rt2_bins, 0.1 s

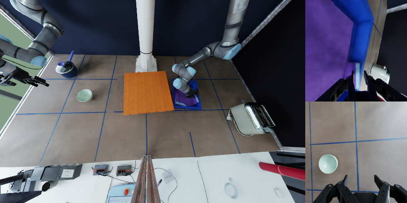R 423 -826 201, -1 7 -100, -5 -100 -7, 87. L 472 501 62, 10 80 -59, -12 60 79, 36. Camera 861 -1 815, -41 7 -91, 5 100 5

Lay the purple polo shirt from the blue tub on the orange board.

0 128 128 128 128 128 128 2 128 129 128 128 128 128 149
